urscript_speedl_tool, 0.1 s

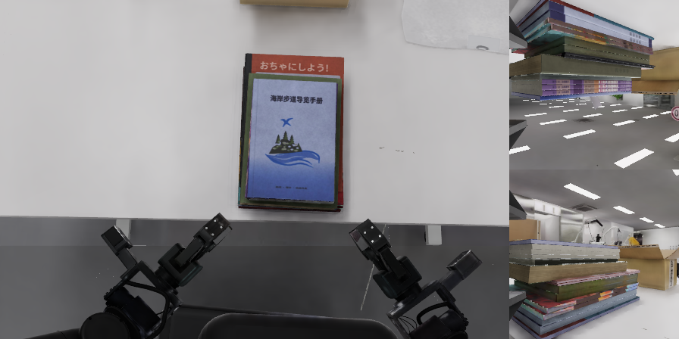R 179 1042 131, -58 0 82, 1 100 1, 70. L -53 1042 140, 71 -1 70, 0 -100 -2, 69. Camera 1152, 0 98 22, 100 0 0

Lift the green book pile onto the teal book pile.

speedl(in_tool([0.077, -0.052, -0.092, 0.00, 0.00, 0.00]), a=5) # right
rq_move(88) # right
speedl(in_tool([0.063, 0.051, -0.099, 0.00, 0.00, 0.00]), a=5) # left
rq_move(86) # left
